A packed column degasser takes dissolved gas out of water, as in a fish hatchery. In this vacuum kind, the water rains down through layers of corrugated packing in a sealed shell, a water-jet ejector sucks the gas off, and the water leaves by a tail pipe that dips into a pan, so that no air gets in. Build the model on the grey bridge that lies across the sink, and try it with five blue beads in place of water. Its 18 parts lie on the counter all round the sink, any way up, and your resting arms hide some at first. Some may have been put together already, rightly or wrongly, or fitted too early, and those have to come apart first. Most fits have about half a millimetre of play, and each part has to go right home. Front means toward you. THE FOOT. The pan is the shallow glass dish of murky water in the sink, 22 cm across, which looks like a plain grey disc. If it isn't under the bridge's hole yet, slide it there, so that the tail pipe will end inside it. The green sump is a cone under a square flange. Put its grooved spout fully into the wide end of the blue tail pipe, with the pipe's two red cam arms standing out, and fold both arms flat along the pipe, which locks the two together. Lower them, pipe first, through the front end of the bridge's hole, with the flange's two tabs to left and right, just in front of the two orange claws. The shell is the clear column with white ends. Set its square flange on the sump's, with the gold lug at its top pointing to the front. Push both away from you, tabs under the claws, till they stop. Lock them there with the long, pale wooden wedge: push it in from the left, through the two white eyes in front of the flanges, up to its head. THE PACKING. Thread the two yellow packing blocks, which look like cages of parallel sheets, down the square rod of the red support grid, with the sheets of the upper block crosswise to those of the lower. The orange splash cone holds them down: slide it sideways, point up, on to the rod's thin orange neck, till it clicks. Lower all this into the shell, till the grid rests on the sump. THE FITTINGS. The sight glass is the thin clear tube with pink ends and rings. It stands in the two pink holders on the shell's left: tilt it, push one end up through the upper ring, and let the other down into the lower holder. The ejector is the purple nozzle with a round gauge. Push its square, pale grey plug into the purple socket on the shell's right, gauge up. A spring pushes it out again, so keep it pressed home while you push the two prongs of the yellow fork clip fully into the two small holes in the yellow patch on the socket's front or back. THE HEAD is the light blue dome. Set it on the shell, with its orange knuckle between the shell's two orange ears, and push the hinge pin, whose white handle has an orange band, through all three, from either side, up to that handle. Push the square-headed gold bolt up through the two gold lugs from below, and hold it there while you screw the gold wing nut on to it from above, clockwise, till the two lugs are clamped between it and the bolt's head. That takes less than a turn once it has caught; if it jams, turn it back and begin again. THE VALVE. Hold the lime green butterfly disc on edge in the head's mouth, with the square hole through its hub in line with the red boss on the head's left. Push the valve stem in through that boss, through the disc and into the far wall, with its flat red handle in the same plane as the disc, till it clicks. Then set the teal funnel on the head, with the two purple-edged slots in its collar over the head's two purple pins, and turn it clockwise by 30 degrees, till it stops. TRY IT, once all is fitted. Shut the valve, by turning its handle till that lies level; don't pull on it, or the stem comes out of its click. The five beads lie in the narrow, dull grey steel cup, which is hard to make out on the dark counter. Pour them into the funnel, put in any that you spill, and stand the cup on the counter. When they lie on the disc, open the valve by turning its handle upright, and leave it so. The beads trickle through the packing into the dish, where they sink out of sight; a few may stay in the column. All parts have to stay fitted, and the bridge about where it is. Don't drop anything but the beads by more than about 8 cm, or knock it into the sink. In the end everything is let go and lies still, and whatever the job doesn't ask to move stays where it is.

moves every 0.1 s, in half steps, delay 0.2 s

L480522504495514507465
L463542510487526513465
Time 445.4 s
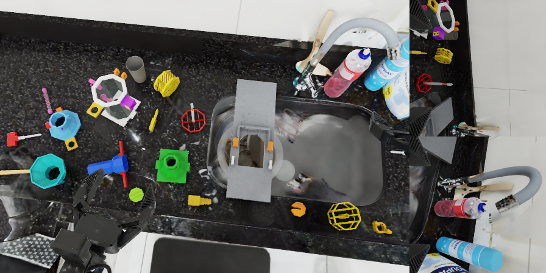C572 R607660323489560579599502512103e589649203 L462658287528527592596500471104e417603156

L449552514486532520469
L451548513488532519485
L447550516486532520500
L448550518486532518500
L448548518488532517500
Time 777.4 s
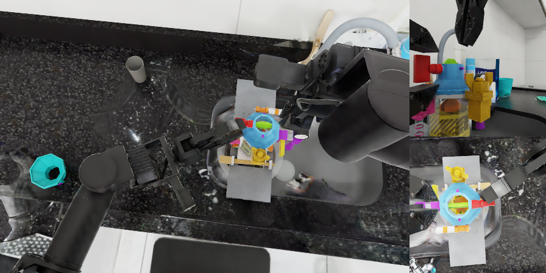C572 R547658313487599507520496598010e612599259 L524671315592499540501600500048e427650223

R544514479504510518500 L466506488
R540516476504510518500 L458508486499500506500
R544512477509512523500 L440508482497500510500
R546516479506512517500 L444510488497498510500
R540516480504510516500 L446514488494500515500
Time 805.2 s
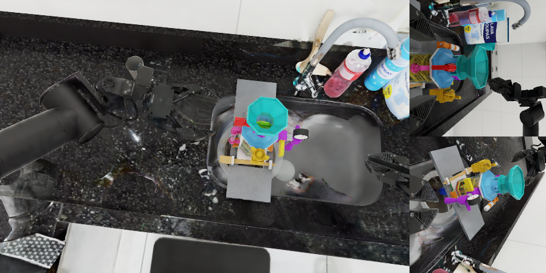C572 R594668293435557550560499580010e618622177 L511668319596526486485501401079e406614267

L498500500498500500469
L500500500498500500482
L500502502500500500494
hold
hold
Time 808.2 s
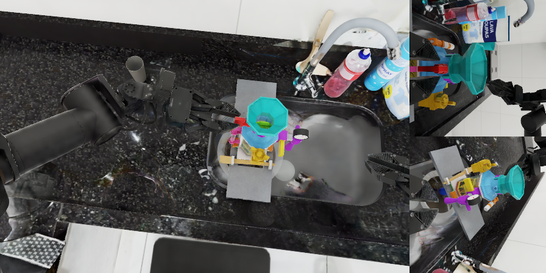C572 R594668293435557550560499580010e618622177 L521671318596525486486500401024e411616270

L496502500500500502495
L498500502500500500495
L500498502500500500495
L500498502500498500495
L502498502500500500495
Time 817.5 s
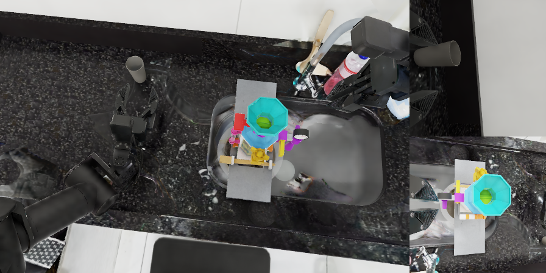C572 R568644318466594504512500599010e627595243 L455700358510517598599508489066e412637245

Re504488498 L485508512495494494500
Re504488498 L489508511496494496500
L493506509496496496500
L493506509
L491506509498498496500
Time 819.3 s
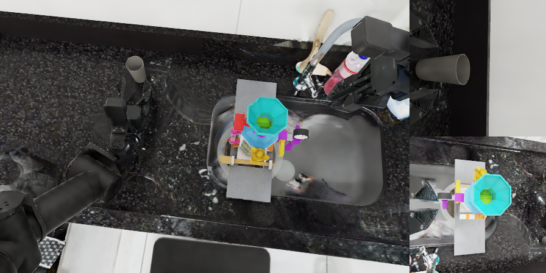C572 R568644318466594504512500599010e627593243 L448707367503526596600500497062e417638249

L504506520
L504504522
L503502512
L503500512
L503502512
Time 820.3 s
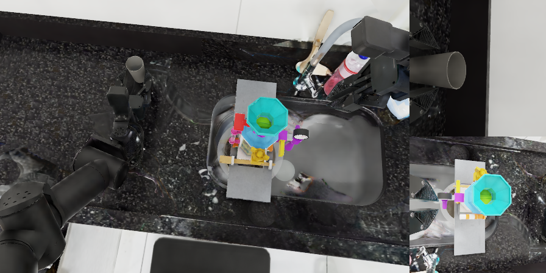C572 R568644318466594504512500599010e627593243 L449709375503526596600500497058e426640254

hold
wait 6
L502500500500500500471
L502500500500500500471
L500500500500500500477
L500500500500500500483
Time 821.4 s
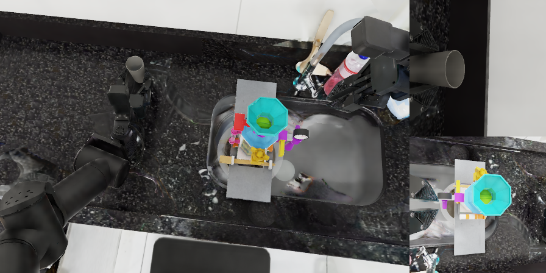C572 R568644318466594504512500599010e627593243 L449709376503526597600500497049e426640254

L500500500500500500483
L500500500500500500483
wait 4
L502472498
L504444498500504500490
L523436471498520498490
L538446446496532498490
L543462435494534497490
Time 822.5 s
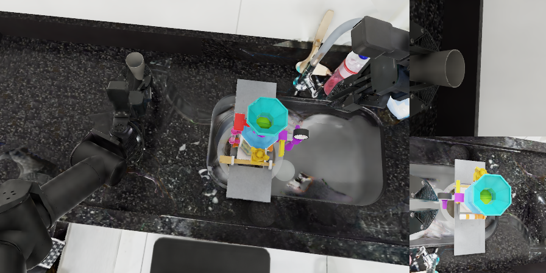C572 R568644318466594504512500599010e627593243 L451702375506526596600498495046e419637253

L538472440494530497490
L529478453496524498490
L529478453496524498490
L535476448494526497490
L529478455494522497490
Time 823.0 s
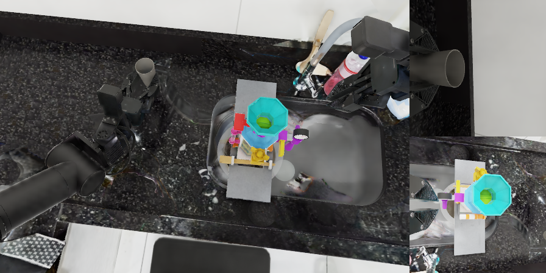C572 R568644318466594504512500599010e627593243 L462692363531529591595494469046e402627248

L531476454496524498490
L539472450496528498490
L532474456496524498490
L530472459496522496490
L535472452494526497490
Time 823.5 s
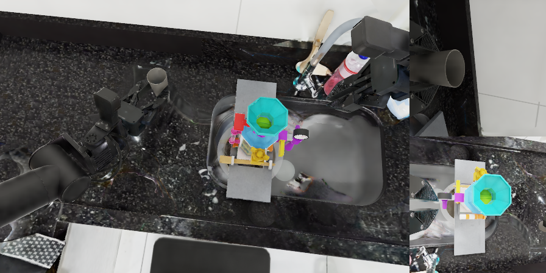C572 R568644318466594504512500599010e627593243 L472686351551532580585490449046e394619246

L532474456496524496490e480464504
L532472458496524496490e483466506
L537468454496526498490
L532468462498522498490
L532472458498524496490
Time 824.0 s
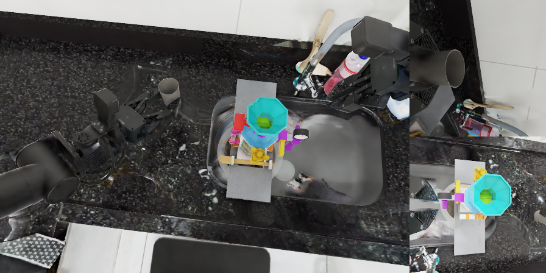C572 R568644318466594504512500599010e627593243 L480680340567533566573484434046e390612246

L537470452496528496490
L532472458496522496490
L532470460496522496490
L537470452496526496490
L534470460498524496490
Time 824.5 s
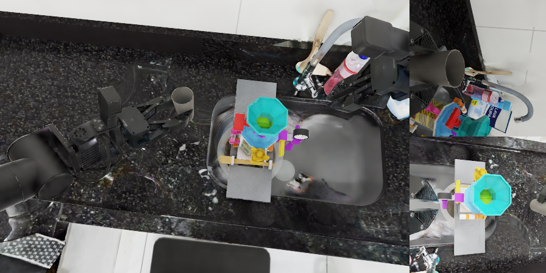C572 R568644318466594504512500599010e627593243 L491672328582532547555479419046e387607246

L534470460498524496490
L537468456496526496490
L534468462496522496490
L536466462498522496490
L541466453498526496490
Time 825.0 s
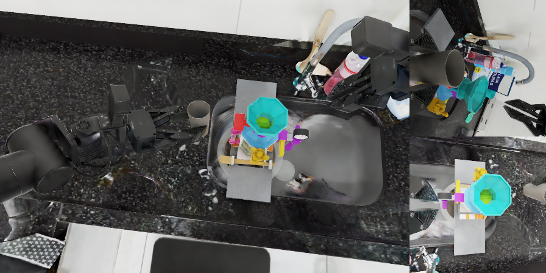C572 R568644318466594504512500599010e627593243 L500666316591531526534474410046e387605247

L540468460498524496490
L538468460497524494490
L543464453495528494490
L540468460496524496490e513496527
L544466463493522495490e515498531
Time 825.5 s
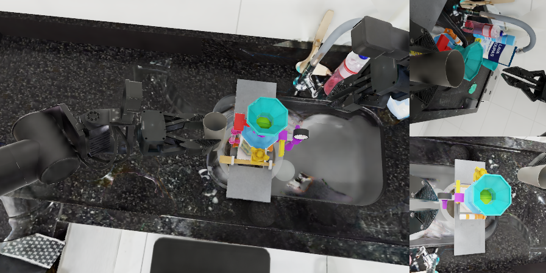C572 R568644318466594504512500599010e627593243 L509659305596529504513469406046e389605251

L547470455489524495490
L544474461490522497490
L547480469482516498490
L550486475474512499490
L540490480480510498490
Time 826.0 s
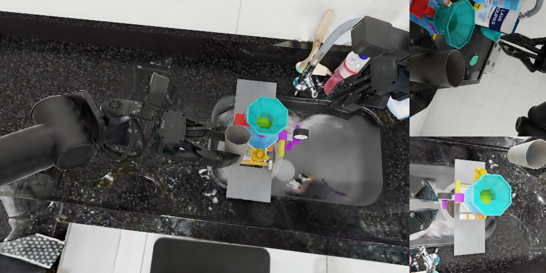C572 R568644318466594504512500599010e627593243 L520652295595525483495460408046e393606258

L535494490480506500490
L531500493476502503490
L532502495480500502490
L518502496488500501490
L514502497488502501490
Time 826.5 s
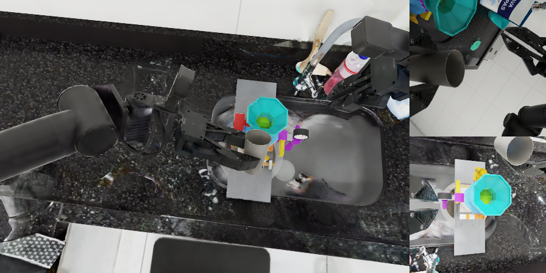C572 R568644318466594504512500599010e627593243 L529651292594521474490442419046e400609264

L514502497488502501490
L518502496488500501490
L516502496488500501490
L515502494488502501490
L516502496488502501490
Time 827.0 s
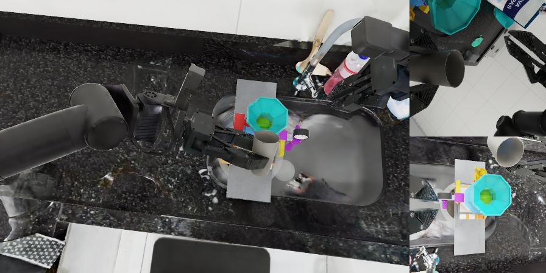C572 R568644318466594504512500599010e627593243 L533651291594519472491434425046e404610267

L510502497492500501490
L504502498
hold
L500502496
L500502496
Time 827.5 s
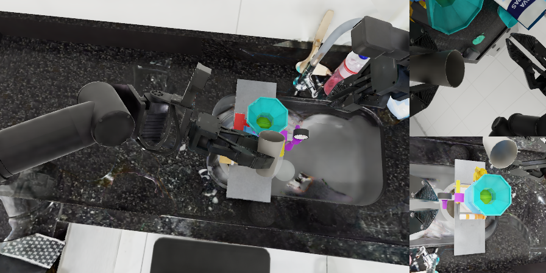C572 R568644318466594504512500599010e627593243 L535651291594518471491429430046e406611269

L500502496
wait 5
L498492504484500502490
L497486508468502501490
L500486518464500502490
L504488522464500504490
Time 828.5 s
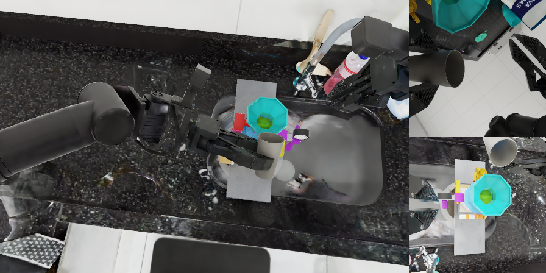C572 R568644318466594504512500599010e627593243 L535651290594517469492425434046e406611269

L504490520464500506490
L504490522464500504490
L504494522466500504490
L504494522468500505490
L506492519470500505490
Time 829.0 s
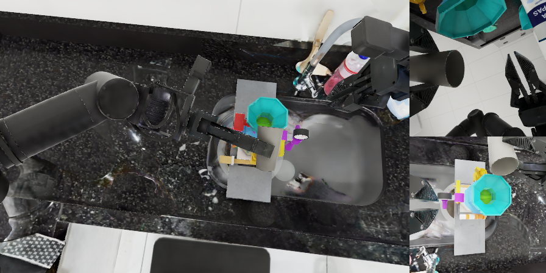C572 R568644318466594504512500599010e627593243 L535648294593508464494407463046e412611274

L504494520472500503490
L503496514476500503490
L503496512478500504490
L503496512478500504490
L503496512478500502490
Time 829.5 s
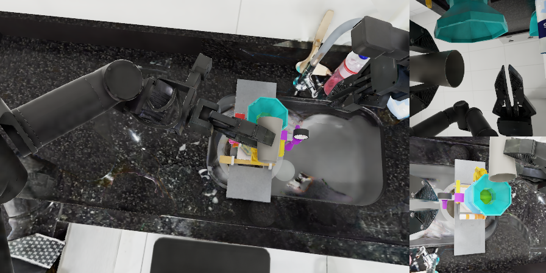C572 R568644318466594504512500599010e627593243 L535647297593500463497400492046e419612278

L503498512476500503490
L503498512476500505490
L505496512478500504490e524492516
L503494510478500504490
L503496508478502504490
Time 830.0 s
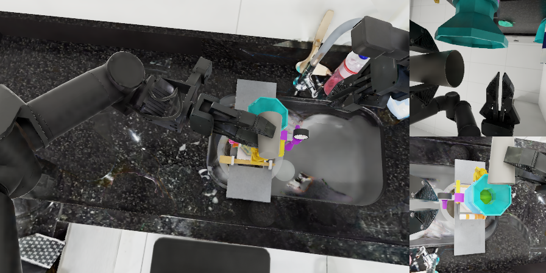C572 R568644318466594504512500599010e627593243 L535646300593495464500401512046e424612280

L501498510478500504490
L503500510478500502490
L503500510476500503490
L505500508486500503490
Le509490507
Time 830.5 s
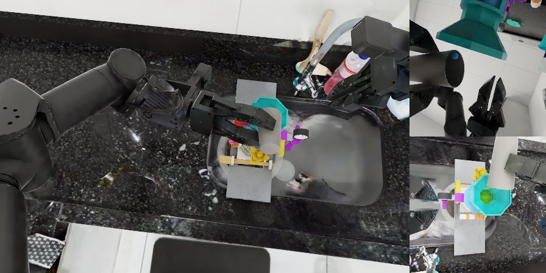C572 R568644318466594504512500599010e627593243 L536644302593489466502406535046e430611283

hold
hold
hold
hold
hold
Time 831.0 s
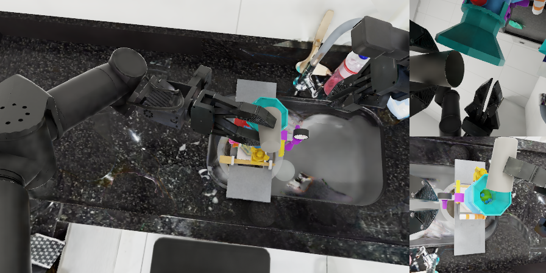C572 R568644318466594504512500599010e627593243 L536645302593489466503408538046e432611284

hold
hold
hold
hold
hold
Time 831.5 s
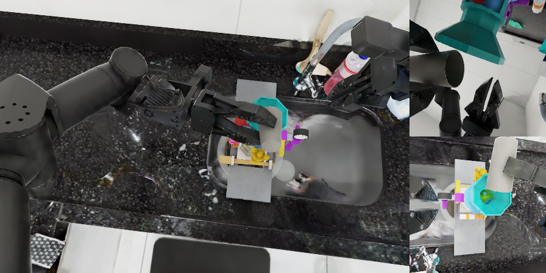C572 R568644318466594504512500599010e627593243 L536645303593489466503408538046e432611284

hold
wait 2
L488488499510498501490
L476476501521496504490
L456482507529492507490
L451496509535490508490
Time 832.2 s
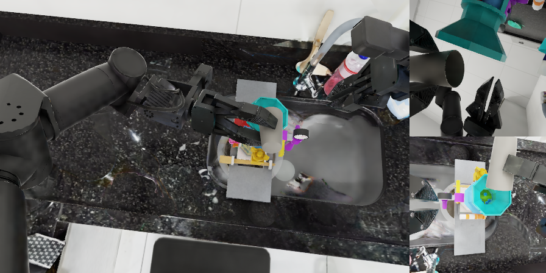C572 R568644318466594504512500599010e627593243 L536644302593491466504407536046e430610284

L448506506537490510490
L448504506537490508490
L448504506537490508490
L448506506535490508490
L450512505535492510490
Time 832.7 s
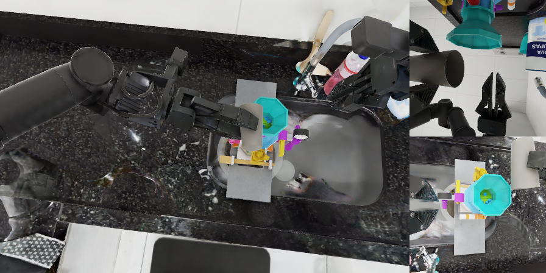C572 R568644318466594504512500599010e627593243 L525643303596508473510401503046e410603276

L450516507535490510490
L455518509537490508490
L454522507535490508490
L457526509535490508490
L457532511535490510490
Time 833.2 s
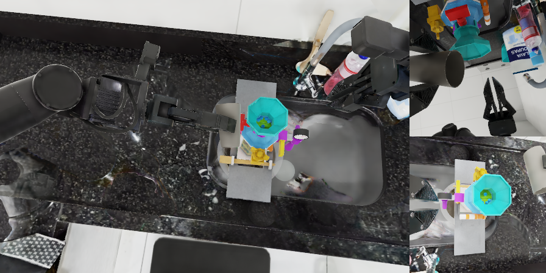C572 R568644318466594504512500599010e627593243 L514647306596523486518406472046e396598265

L461540512533490511490
L463544514535490510490
L465552516535492510490
L465558514533492511490
L470564517531490509490
